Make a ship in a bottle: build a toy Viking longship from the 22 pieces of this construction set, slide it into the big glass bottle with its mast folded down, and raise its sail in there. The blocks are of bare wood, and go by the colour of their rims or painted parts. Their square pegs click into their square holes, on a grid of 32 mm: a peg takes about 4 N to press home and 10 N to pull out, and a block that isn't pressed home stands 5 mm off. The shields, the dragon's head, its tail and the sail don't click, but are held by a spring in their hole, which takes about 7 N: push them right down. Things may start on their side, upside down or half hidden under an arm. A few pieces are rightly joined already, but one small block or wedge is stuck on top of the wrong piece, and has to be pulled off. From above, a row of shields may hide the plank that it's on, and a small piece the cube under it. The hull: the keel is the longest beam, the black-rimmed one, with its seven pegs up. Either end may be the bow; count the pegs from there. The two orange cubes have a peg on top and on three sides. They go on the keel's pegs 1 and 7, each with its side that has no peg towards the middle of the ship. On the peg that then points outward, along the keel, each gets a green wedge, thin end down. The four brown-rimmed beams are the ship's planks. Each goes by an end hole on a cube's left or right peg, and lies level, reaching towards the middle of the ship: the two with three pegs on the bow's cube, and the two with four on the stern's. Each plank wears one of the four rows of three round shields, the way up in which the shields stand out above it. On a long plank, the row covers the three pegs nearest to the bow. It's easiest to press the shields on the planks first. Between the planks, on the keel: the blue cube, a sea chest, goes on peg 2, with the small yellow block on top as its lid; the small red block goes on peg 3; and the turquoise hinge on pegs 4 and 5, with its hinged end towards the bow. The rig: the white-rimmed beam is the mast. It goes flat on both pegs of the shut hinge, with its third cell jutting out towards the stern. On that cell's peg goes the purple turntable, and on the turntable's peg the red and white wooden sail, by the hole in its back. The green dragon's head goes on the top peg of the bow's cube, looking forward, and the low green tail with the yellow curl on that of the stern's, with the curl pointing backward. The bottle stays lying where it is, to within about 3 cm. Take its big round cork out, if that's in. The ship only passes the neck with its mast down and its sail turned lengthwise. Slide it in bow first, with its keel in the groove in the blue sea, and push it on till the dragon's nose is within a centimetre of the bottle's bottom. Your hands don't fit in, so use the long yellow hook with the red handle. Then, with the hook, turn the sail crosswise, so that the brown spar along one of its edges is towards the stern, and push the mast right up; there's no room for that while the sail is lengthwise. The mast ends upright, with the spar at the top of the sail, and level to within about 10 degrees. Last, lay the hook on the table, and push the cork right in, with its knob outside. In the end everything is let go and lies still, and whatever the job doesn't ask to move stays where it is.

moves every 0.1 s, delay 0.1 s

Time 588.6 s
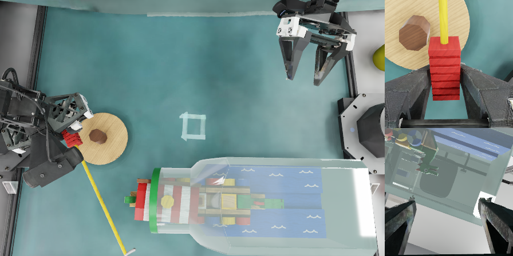C578 R556623303480545413594535497061 L434640275501600495414498448023

L484507466499490500490
L482506468500490500490
L481506470500489500490
L480507471500489500490
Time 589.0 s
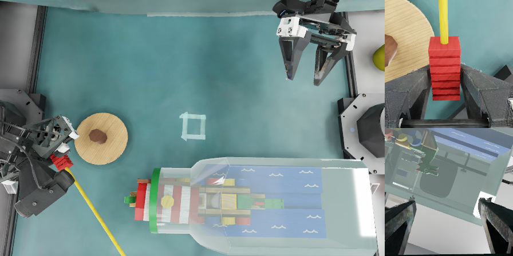C578 R556623303480545413594535497061 L429641263502600494423498436023

L479508474500489500490
L478508476500489500490
L477507478500489500490
L476507480500489500490
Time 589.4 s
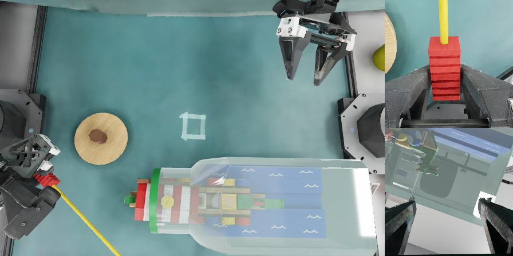C578 R556623303480545413594535497061 L420643253504600494437497422023

L476508482500488500490
L475508483500488499490
L475509485500488499490
L474508486500488499490
